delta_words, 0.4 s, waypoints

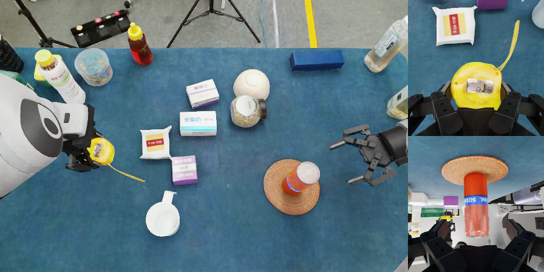R 343 710 214, -89 36 -28, 29 -3 -96, 85. L -271 720 252, 27 96 2, 5 0 -100, 64. Camera 831, 0 93 38, 100 0 0

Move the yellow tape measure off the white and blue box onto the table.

R right 0 tipaway 0 open 1 L left 28 up 7 near 70 cw 3 close 40
